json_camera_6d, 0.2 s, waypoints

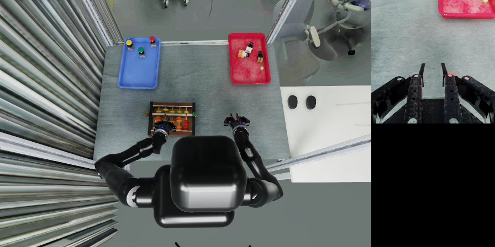R 268 -42 1190, 0 -51 86, 100 -2 -1, 29. L -97 -17 1236, 18 -48 86, -97 -22 9, 0. Camera 1247, -2 -30 -96
{"right": {"position": [0.268, -0.042, 1.190], "rotation": [-0.021, -0.859, -0.511, 1.000, -0.016, -0.014], "gripper": 0.029}, "left": {"position": [-0.097, -0.017, 1.236], "rotation": [-0.145, 0.850, 0.506, -0.972, -0.218, 0.088], "gripper": 0.000}}

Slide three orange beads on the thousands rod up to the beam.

{"right": {"position": [0.268, -0.043, 1.191], "rotation": [-0.020, -0.859, -0.511, 1.000, -0.015, -0.013], "gripper": 0.029}, "left": {"position": [-0.124, 0.015, 1.231], "rotation": [-0.101, 0.863, 0.495, -0.986, -0.153, 0.066], "gripper": 0.000}}
